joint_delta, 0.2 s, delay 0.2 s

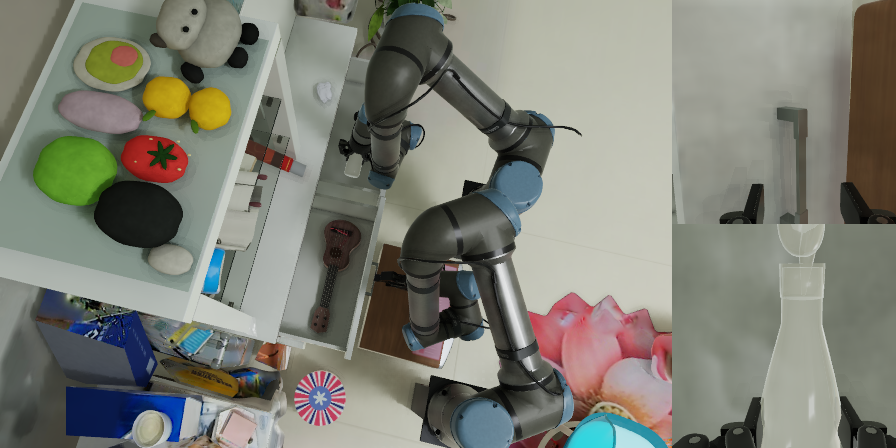R joints -100 -147 -129 11 97 80, 416 -454 145, 10 7 -99, -100 -1 -10, 50. L joints -148 -161 -137 56 128 41, 239 -48 213, 71 0 -71, -71 0 -71, 54. Camera 331 201 1658, 6 -26 -96, -97 -23 0

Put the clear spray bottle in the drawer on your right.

R500480510512500499460 L500500500500500500501
